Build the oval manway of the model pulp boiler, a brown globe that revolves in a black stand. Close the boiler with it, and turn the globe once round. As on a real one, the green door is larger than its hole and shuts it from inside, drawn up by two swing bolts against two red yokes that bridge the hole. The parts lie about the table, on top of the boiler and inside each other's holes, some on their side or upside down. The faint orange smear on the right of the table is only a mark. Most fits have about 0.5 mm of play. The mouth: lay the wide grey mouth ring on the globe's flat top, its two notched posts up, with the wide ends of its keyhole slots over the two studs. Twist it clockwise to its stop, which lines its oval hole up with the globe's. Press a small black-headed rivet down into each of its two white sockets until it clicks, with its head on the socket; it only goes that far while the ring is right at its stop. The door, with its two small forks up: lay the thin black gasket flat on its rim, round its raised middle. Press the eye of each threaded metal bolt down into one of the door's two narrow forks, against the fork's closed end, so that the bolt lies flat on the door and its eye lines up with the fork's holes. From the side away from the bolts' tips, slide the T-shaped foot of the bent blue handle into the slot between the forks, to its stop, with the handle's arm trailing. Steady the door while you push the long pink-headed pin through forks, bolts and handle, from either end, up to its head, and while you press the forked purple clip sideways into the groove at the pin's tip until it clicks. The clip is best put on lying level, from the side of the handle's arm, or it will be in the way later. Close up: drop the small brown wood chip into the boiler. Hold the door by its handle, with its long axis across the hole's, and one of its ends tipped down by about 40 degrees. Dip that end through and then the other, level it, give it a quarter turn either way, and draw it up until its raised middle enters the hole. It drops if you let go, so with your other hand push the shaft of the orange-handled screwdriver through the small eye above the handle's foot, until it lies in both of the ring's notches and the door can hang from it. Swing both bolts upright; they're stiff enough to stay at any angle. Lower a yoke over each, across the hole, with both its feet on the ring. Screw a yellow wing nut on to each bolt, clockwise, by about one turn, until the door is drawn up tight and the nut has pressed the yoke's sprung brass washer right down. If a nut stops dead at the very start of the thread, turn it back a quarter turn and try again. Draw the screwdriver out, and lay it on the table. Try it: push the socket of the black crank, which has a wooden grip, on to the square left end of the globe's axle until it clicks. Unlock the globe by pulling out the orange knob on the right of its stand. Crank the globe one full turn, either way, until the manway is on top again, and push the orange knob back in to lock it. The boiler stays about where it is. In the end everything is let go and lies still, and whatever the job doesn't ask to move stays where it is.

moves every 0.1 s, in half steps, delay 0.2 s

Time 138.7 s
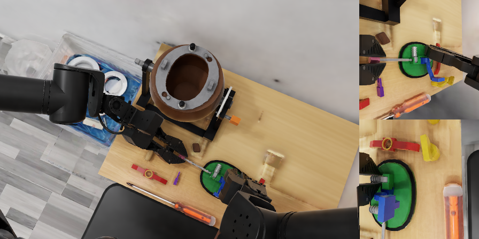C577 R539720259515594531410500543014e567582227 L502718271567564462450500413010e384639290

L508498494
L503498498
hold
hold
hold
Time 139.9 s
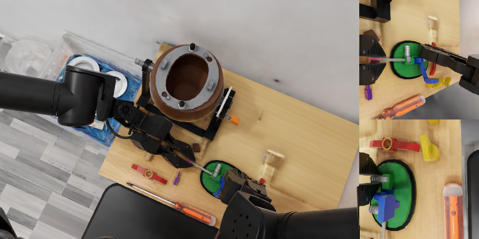C577 R539720259515594531410500543014e567582227 L508718268567564462450500413010e388639292

L511500495
L513498494
L511498495
L507500496
hold
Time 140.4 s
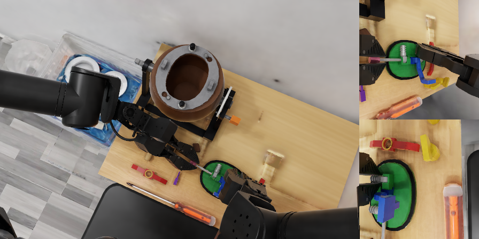C577 R539720259515594531410500543014e567582227 L510718266567564461450500413010e390640293

hold
hold
L509498496
L518498490
L521500488
L521500488
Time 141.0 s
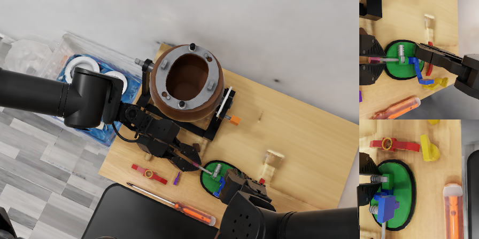C577 R539720259515594531410500543014e567582227 L511718265567564462450500413010e391640294

L521500488
L521500488
L519500489
L516498492
L516498492
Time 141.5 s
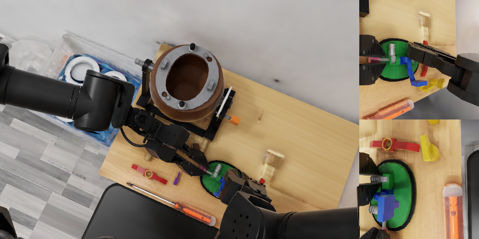C577 R539720259515594530410500544014e567582227 L517718262567564462450500413010e397641296

L510498493
R498500504 L510498493
R496500505 L514498493
R496500505 L516498492
R493500504 L515498490
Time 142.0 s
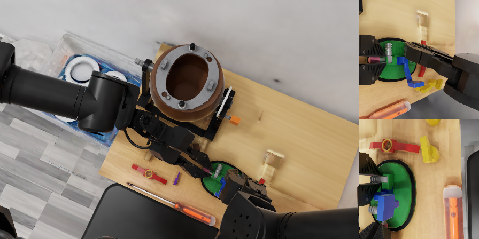C577 R540720259516594530410501544014e567582226 L519718261566564462451499413010e399641297

R493500504 L508498494
R492500506 L505498497
R492500506 L503498498
R493500504
R493500504
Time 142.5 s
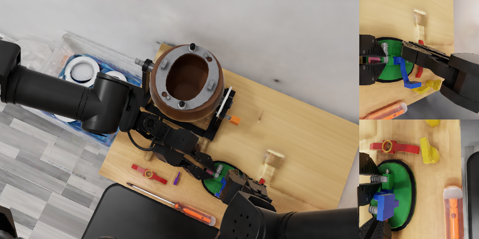C577 R540720259516594530410501544014e567582226 L521718260567564462450500413010e401642297

R493500504
R492500506
R492500506
R493500504
R493500504
R493500504
R492500506
R492500506
R493500504 L503498498
R493500504 L507500496
R493500504 L508500494
R492500506 L510500493
R492500506 L508498494
R490500507 L507498496
R490500507 L507498496
R490500507 L507498496
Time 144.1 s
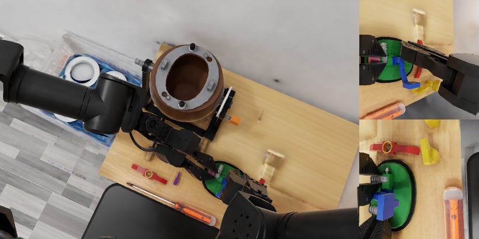C577 R540720259517594530410502545014e567582226 L522718259567564462451499413010e402642297

R490500507 L505498497
R490500507 L504498495
R490500507 L504498495
R490500507 L504498495
R490500507 L505498497
R490500507 L505498497
R490500507 L504498495
R490500507 L504498495
R490500507 L504498495
R493500504e502500499 L505498497
R498500501e502496496 L505498497
R503500501e501496494 L504498495
Re501496497 L504498495
L503498498
L503498498
hold
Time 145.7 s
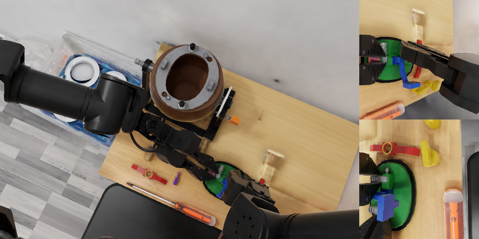C577 R541720259515594531410500544014e567581226 L522718259567564462451499413010e402642297

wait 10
R498500501501498502514
R498500501501498502505
hold
hold
hold
hold
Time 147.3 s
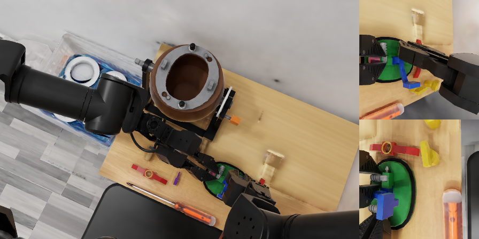C577 R541720259514594531410500543020e567580225 L523718259567564462450499413010e403642298

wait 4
R502490503e497488492
R505470504e490466478
R506460513e488460472
R506472520e493476483 L497504507
R506486520 L496506505
R503492515 L497506502
R504492517 L497504502
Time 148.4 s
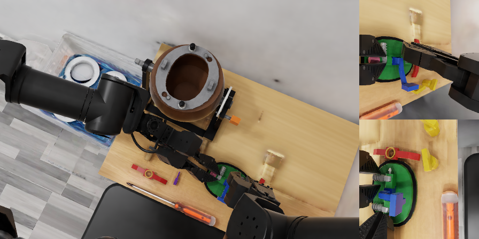C577 R541716257514595529410500543019e566576222 L523717258567563461450500413010e403642298

R504492517 L497504502
R504492517 L497504502
R504492517 L497504502
R504492517 L497504502
R504492517 L497504502
R502496513 L497504502
R502498511
R501498504
hold
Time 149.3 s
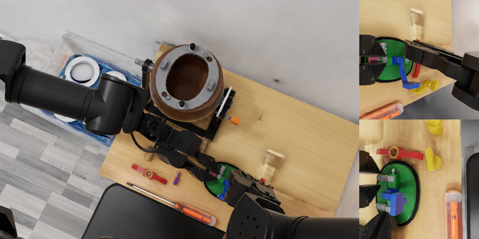C577 R541715258514594530410500543019e565575222 L523718259567564462450500413010e403642298

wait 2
R504490499498504497500e497492495
R512468492493510493500e489470476
R512438482486516490500e479446454
R503414476485520488500e471432435
R488406475487518492500e466434429
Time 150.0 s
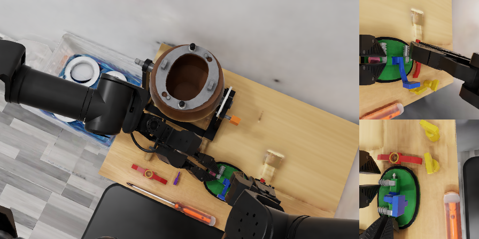C577 R543711255519595524412505548019e564571219 L523718259567564462450500413010e403642298

R477416472488512496500e470444434
R482442483493506497500e478464452
R492472498e490484478
R499492503
hold
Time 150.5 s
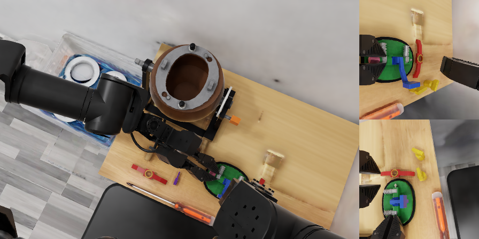C577 R540694248526596510419516557019e558559205 L523718259567564461450500413010e403642298

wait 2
R463518496493494512500e508512519
R377550479480482538500e521544560
R311564459470476559500e531572590
R337544458474482551500e527568576
R422518478488492525500e513536537
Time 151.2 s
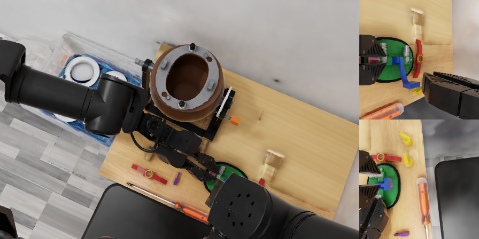C577 R524699245508600503413506549019e560563210 L523718259567564461450500413010e403642298

R479506495497498507500
R498502501
hold
hold
hold
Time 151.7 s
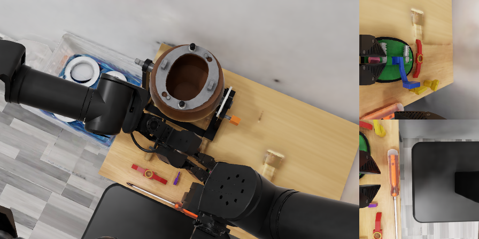C577 R509703241492600495410495543019e563571219 L523718259567564461450500413010e403642298

R502506499501498497500e502506506
R509520499502492492500e509524520
R512536499502482484500e516548538
R506548506505476482500e523574552
R491552518510476483500e527596559
R473548528515480487500e529614558
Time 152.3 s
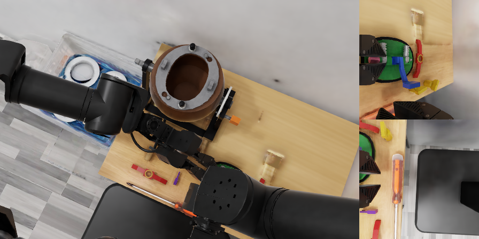C577 R512708243502600498406502535019e565577224 L523718259567564461450500413010e403642298

R454538531519488492500e526626550
R442524532521498498500e524634539
R436512526519508504500e518632527
R440504519516516509500e513624515
R451500509509518510500e509606506
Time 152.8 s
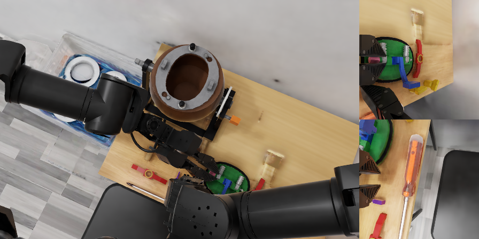C577 R507716253513598515404509525019e571602235 L523718259567564461450500413010e403642298

R465498502507518510500e504580499
R477498498503512508500e502550499
R488500493e500522500
R496498498
hold
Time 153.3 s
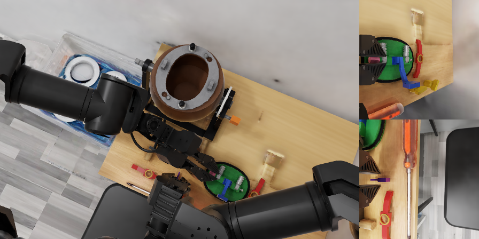C577 R497716257510597524408500539019e573625237 L523718259567564461450500413010e403642298

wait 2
R500510500e498510501
R500532500e499528498
R502540496e499534498
R503526493e499520498
R501510497
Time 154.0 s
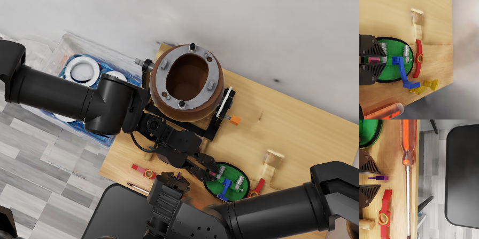C577 R497719257509597524408499539019e573628236 L523718259567564461450500413010e403642298

hold
hold
hold
R499502498500498500481
R499500498500498500481
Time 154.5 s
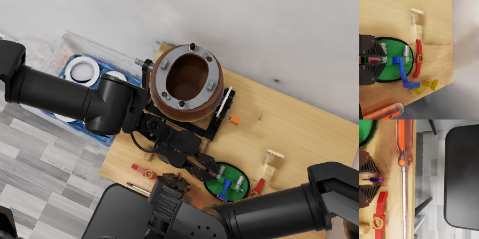C577 R497721257510597524408499540019e573630236 L523718259567564461450500413010e403642298

R500500500500500500488
R500500500500500500494
R500500500500500500494
R500500500500500500494
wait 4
R498498501500496500493e498494501
R499498503502490499493e498476504
R503496508504482499493e499452506
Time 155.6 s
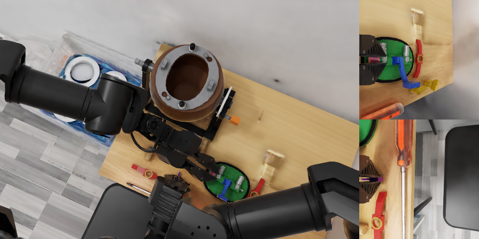C577 R497721257509597524408499539008e573630236 L523718259567564461450500413010e403642298

R508496504504472499493e498428504
R515494497502468499493e497410499
R525492490499466498493e494396494
R534488482494468499493e488386486
R543484471492474498494e484382477
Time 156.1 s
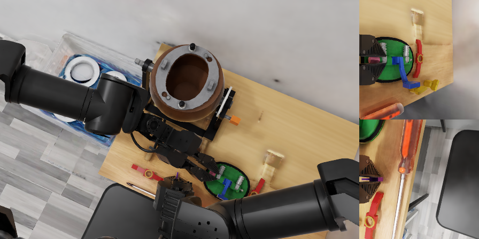C577 R497721256502597525402497518007e572615236 L523718259567564461450500413010e403642298

R549478465488480501494e480382467
R549474458485486503494e479388458
R546468462486494504494e478398452
R540466463487498506494e478412452
R532466469490502507494e480428456
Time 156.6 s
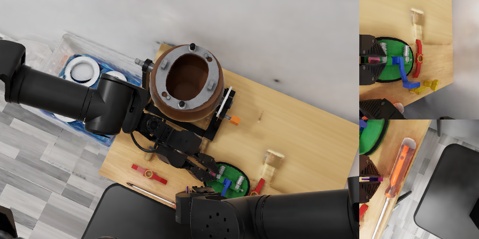C577 R505717245493599513400493499007e568588230 L523718259567564461450500413010e403642298

R523472477493504504493e483448463
R514482488e488470479
R507492496e494488492
hold
hold
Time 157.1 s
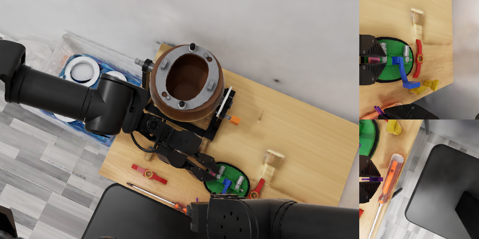C577 R510711239488599506401488501008e565574221 L523718259567564461450500413010e403642298

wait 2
R518502498493504497493e501498497
R555504489483516490493e500494493
R595502484473530482493e501488487
R611490476466538482493e502486482
R601476478468540485493e501484480
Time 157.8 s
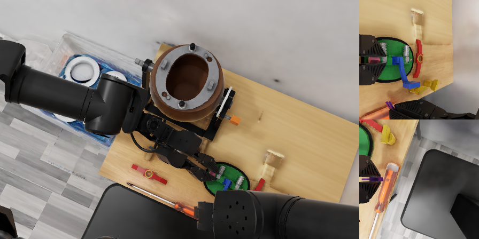C577 R518711236493600497401493510008e565573220 L523718259567564461450500413010e403642298

R576470485474536491493e500486483
R546476493485522496493e501490487
R523490502493510497493e499496496
R507498503
hold
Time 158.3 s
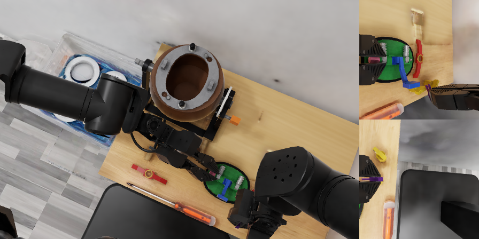C577 R536706230497597476407507536008e565570216 L523718259567564461450500413010e403642298

hold
hold
R499520527507508503493e503512512
R501556577516522509493e512538535
R508566587516526509493e512548543
R509540542507514503493e508530526
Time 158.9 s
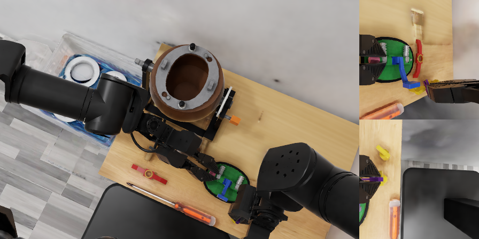C577 R536709236495598479409504541008e565571217 L523718259567564461450500413010e403642298

R502512506
hold
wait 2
R498502501502500499493e499498498
R498504504507500496493e498494497
R498502504507500496493e497492495
